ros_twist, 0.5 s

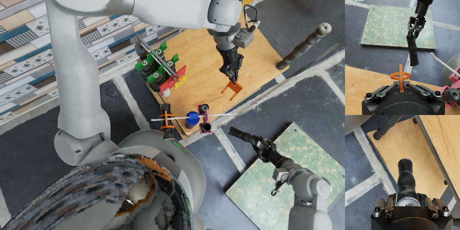R 437 -228 367, 27 59 -76, 63 48 60, 45. L 498 14 567, 0 -50 -87, -100 1 0, 6. Camera 128 8 1257, 16 14 -98, 67 -75 0

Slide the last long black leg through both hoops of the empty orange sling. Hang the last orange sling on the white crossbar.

right_twist: {linear: {x: 0.091, y: 0.079, z: 0.206}, angular: {x: 0.85, y: 0.24, z: -0.27}}
right_gripper: {position: 0.000}
left_twist: {linear: {x: 0.000, y: 0.000, z: -0.001}, angular: {x: 0.00, y: 0.00, z: 0.00}}
left_gripper: {position: 0.000}
